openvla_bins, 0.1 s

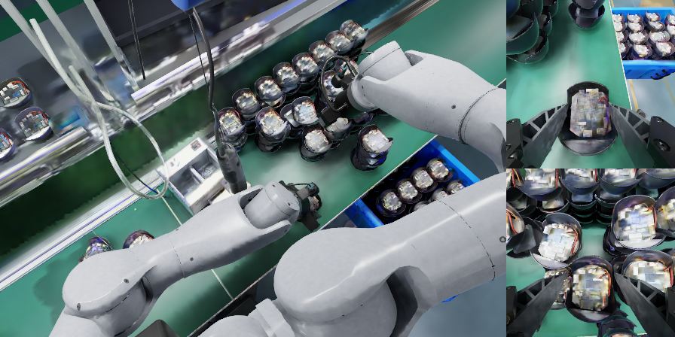R 206 -134 834, -16 14 98, 84 -51 21, 70. L 140 97 860, 44 4 90, 60 73 -32, 58. Camera 841, -1 -40 -92

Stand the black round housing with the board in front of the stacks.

128 128 128 128 128 128 158 128 129 128 128 128 128 255
